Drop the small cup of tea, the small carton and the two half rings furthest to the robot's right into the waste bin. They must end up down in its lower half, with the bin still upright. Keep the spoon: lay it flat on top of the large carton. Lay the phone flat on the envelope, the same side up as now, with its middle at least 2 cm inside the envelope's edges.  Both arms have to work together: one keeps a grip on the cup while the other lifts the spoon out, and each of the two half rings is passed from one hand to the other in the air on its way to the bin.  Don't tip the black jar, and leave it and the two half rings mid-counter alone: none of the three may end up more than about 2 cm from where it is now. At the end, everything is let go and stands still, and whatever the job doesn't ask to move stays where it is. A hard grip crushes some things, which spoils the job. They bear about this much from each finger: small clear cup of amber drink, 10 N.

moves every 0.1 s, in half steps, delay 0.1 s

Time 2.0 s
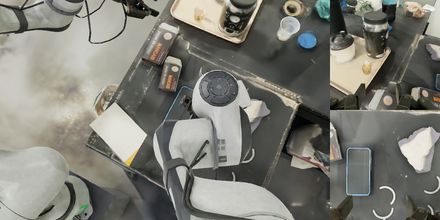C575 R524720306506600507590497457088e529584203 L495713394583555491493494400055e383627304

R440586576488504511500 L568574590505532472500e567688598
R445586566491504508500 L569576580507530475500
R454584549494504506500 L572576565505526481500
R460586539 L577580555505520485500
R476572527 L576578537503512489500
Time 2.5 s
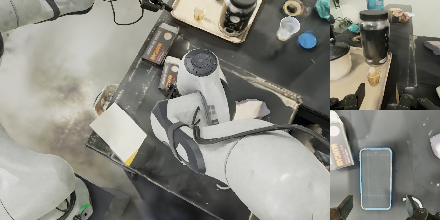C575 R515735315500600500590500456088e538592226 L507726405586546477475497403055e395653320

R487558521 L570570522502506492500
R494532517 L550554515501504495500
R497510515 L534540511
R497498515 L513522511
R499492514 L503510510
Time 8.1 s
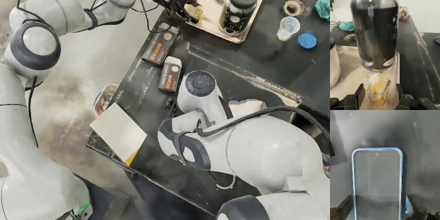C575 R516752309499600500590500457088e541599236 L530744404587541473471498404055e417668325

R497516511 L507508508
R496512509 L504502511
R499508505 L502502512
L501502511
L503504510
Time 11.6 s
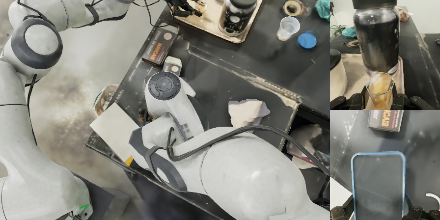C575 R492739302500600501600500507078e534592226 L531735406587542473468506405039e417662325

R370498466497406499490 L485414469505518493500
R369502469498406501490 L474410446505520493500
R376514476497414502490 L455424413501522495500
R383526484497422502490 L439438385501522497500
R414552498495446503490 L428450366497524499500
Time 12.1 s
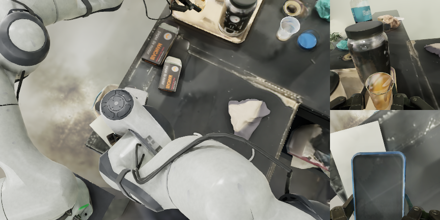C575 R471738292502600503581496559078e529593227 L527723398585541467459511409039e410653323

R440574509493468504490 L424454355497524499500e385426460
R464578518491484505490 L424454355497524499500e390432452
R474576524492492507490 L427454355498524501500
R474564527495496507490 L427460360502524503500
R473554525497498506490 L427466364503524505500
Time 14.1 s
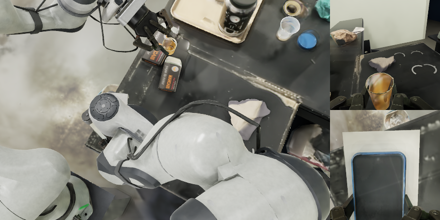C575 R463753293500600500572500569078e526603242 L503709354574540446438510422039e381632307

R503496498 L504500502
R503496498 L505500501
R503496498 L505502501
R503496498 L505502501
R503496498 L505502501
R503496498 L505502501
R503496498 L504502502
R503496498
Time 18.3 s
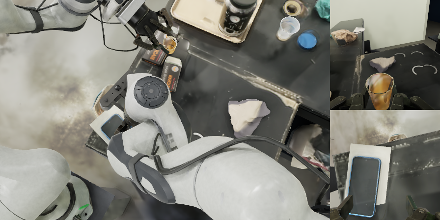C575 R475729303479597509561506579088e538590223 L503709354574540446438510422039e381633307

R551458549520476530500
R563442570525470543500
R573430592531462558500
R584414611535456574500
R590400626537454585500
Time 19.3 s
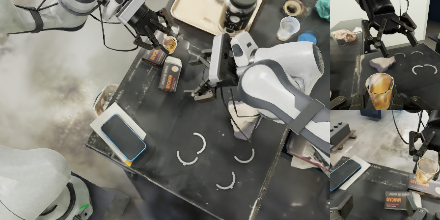C575 R516703333419557512511494599088e596624219 L503709354574540446438510422039e381632307

R482440626528470558500
R430468604519480537500
R406486581511486524500
R421492555508492514500
R447494537505496509500
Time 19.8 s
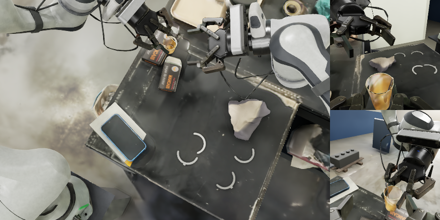C575 R507696349407537505499485599088e599646231 L503709354574540446438510422039e381632307

R481496527505500509500
R503498521504504507500
R511500519502504508500
R510500517502504508500
R509500516502504508500
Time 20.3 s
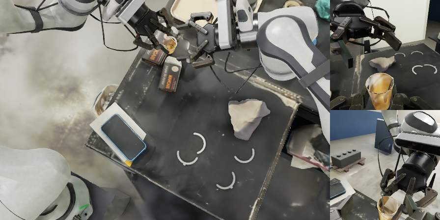C575 R504696351407537504498485599088e596646235 L503709354574540446438510422039e381632307

R508500514502504508500
R504500511502502508500
R500498509504502507500
R497498506504500507500
R496498505
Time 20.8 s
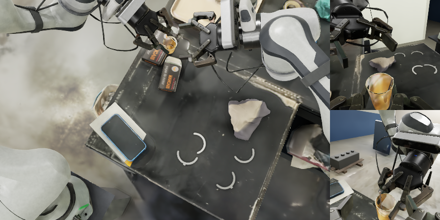C575 R505696352406535506500484599088e597647235 L503709354574540446438510422039e381632307

R495498503
R497498502
R497496502
R498496501
R498496501
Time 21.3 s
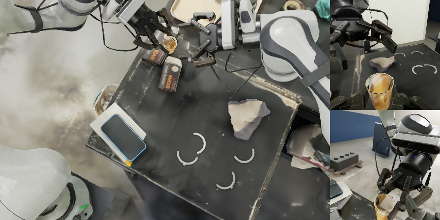C575 R505696352406533506500483599088e597648236 L503709354574540446438510422039e381632307

hold
hold
hold
hold
hold
R493502499499500498460
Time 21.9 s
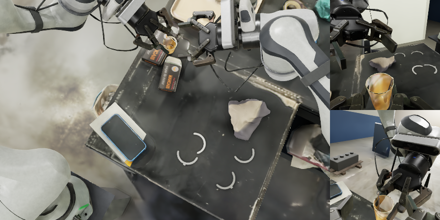C575 R504696353406533506500483598088e596648236 L503709354574540446438510422039e381632307

R486504499499500498460
R478504498499500498460
R474506499500500500460
R472508500500502500473
R471510498500502500481
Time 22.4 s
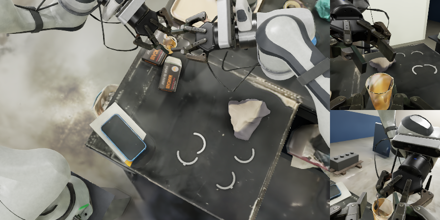C575 R501696353406533505499482598034e596648237 L503709354574540446438510422039e381632307

R472512495500502500494
R473512493
R479516491
R484520493
R491522492
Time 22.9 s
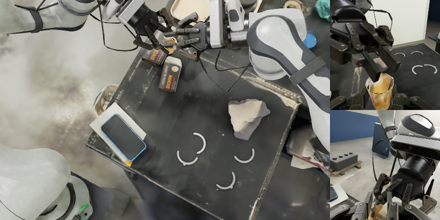C575 R497697354406533506500482598028e595649238 L503709354574540446438510422039e381632307

R493524492
R495520491
R495516491
R495512491
R496512493
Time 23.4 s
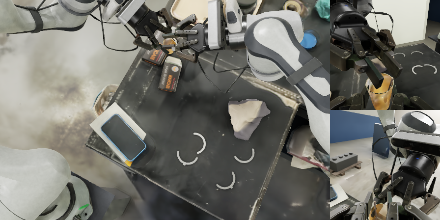C575 R497698354406532506500482598028e595650239 L503709354574540446438510422039e381632307

R496510493
R498510492
R499506494
R501504495
R502500496
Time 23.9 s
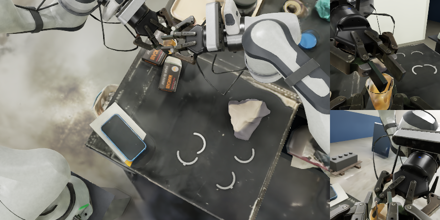C575 R496700353406533506500482598028e595650239 L503709354574540446438510422039e381632307

R505500497
R505498497
R505498497
R502498496
hold
hold
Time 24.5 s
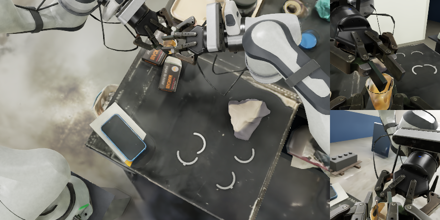C575 R496700353406533506501482598028e595650239 L503709354574540446438510422039e381632307

hold
hold
hold
R500498500501500497472
R502498499501500497472
R502500499499500498473
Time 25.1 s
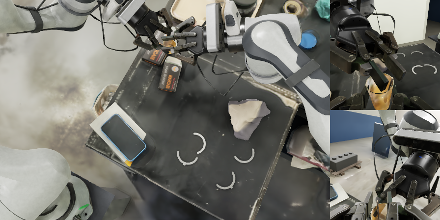C575 R496700353406533506500482598012e595650238 L503709354574540446438510422039e381632307

R503500501499500498488
hold
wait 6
R500492500
R500482500
R500472500
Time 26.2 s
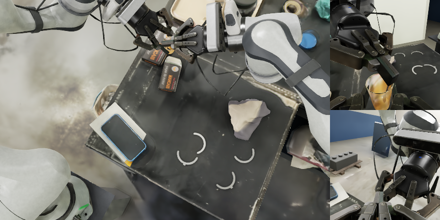C575 R496699353406533506500482598001e595649238 L503709354574540446438510422039e381632307

R500464500
R499450498
R498440497
R499428494
R500422491
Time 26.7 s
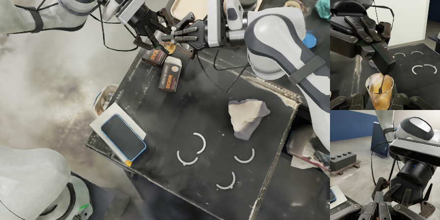C575 R496693354406533507501481598001e594646238 L503709354574540446438510422039e381632307

R501430490
R501440490
R502462492 L485500513
R502478492 L468500525
R499504498507496496499 L437500547
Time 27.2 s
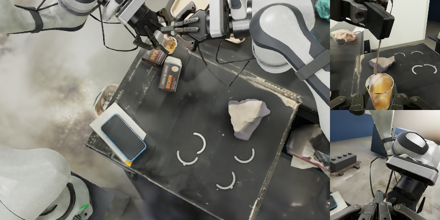C575 R496682354406534507501481598001e593640237 L502710355574540446438510422039e380632307

R496522505517494490499 L410498565500498500500
R491554517539490480499 L385500573498494501500
R485582530557486470499 L373504572498490501500e454528480
R477604541569484463499 L362510560497484502500e439528466
R471612546574482460499 L356516550497478502500
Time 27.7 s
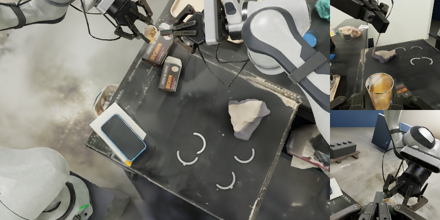C575 R495691356410543511492460591001e592640238 L483711366577541451443509418039e375633303

R468612548577482458499 L353522540494474501500
R468610548577480458499 L351526534494472501500
R469610547578480460499 L353528529494470501500
R469608547578480460499 L355528525494470501500e430532438
R472608539566482467499 L359528523494470501500e435534438
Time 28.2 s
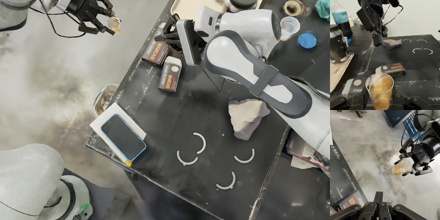C575 R491713364423558527467428561001e588643244 L454715375585541467461506408039e364634293

R469606531555484475499 L360528525492470502500
R473596522536488486499 L368528527492470502500
R475586517521492497499 L376528529492470502500
R477574513513494502499 L394524533492474502500e461544465
R478566515509494504499 L410522535492476502500e466546473
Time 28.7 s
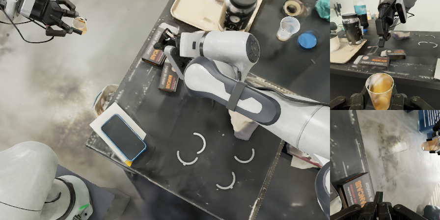C575 R490730366430562535454423544001e585647248 L429719377589542481478503403039e356635283

R478554517507496505499 L434518533494482501500
R475544521507496505499 L451516530496486500500
R472538520507498505499 L471512526496492500500
R471536519507498505499 L485510522496494500500
R471528519505498504499 L492508518
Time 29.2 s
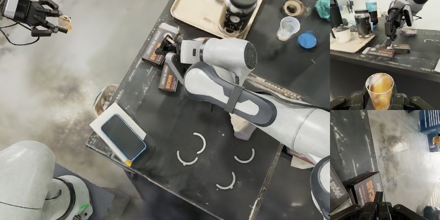C575 R491738366430562535453422542001e585653249 L418721380590542489487501401039e353637279

R472522516505496504499 L496508516
R473514518505496504499 L496508516
R474512515505496504499 L496508516
R473512513505496504499 L497506515
R472514511505496504499 L501502513
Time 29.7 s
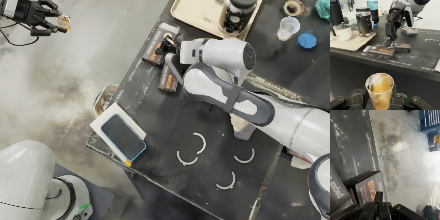C575 R491739367430562536453422542001e584655250 L417722381590543489488500401039e352639279

R474512510503496505499 L502500508
R478510506501498506499 L502498503
R486506503
R495504499
L500498496
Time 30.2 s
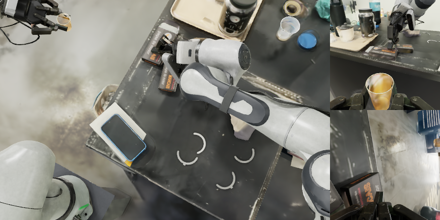C575 R487742369428559536455420540001e583659251 L418722382590541490489500401039e352642280

R501496495 L500500496
R503496494 L499500494
R503496494 L499500494
R505498493 L499500494
R505500493 L499500494
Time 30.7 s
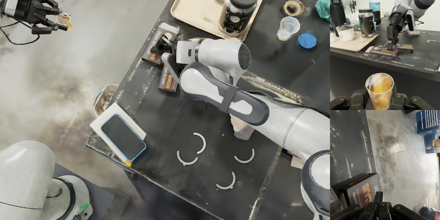C575 R487741369427559536455420540001e583660251 L418722382590541490489500401039e352642280

R503500494 L499500494
R503498494 L499500494
R501498493 L499500494
R501498493 L500500496
R501498493 L500502496
R501498495
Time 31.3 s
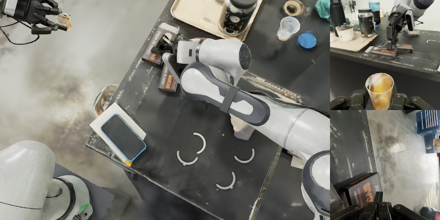C575 R487741368427559536455420540001e584660251 L418722382590542490489500401039e352641280

R502498496
R502498496 L501504497
hold
hold
hold
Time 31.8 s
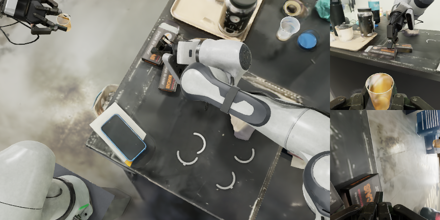C575 R487741368428559535454420540001e584659251 L418722382590542489488499401039e352641280

hold
R501504502
R501504502
R501504502500502500527 L500498500502500499540
R499502503500502500527 L500498500502500499540
R499500503500502500526 L500498500502500499540
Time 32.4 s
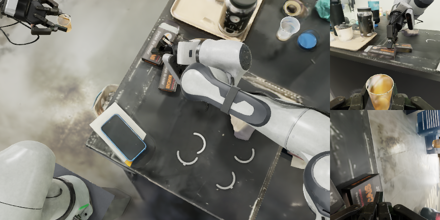C575 R487741367428559535454421540013e584659251 L418722382590542489488499401053e352641280

R499500503500502500514 L500498500502500499529
L500498500502500499516
hold
hold
hold
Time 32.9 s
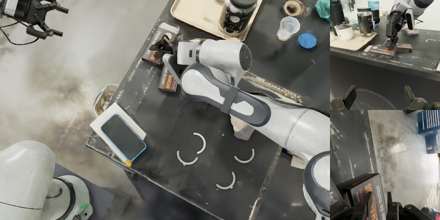C575 R488741368428559536454420540028e584659251 L418722382590542489488499401082e352641280

hold
hold
hold
hold
hold
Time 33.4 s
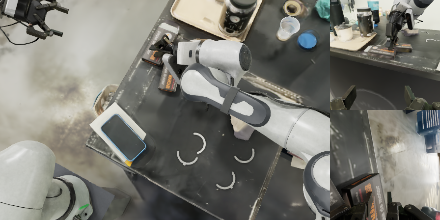C575 R487741368428559536455421540028e584659251 L418722382590542489488500401082e352641280

R511490496
R524480489
R540468477495504496500
R555458464491508492500
R567454443475524480500
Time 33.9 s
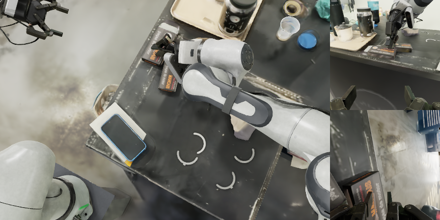C575 R491738367430561537454422542028e583652249 L418722381590542489488500401082e352640280

R572456429461536467500
R575460418451546454500 L514500497497494511500
R576456415446550446500 L527500491497488523500
R578452419445554444500 L553502479491476544500
R575448418444556442500 L571500464486466563500
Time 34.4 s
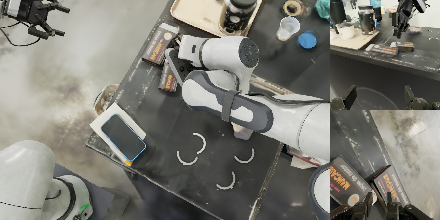C575 R503733355455584532457449575028e573623244 L421722382588548494494500400082e355633278

R576452415445558448500 L583504448482462577500
R574462412446560455500 L584508434479460588500
R574478407452566465500 L579514429479456593500
R573494403455570473500 L574514432477452594500e744304487
R571510398462574482500 L580512438478448591500e776332488
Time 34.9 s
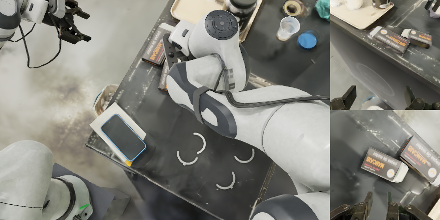C575 R519723341493599513488486598028e550599234 L441723373558581505522491403082e376606273

R570520393468576488500 L588504448481442587500
R568530392479580496500 L598494458484438576500
R542526416486554499500 L571484483494452554500
R541526414491554500500 L572476493500454544500
R516520440495534503500 L549478504501464530500
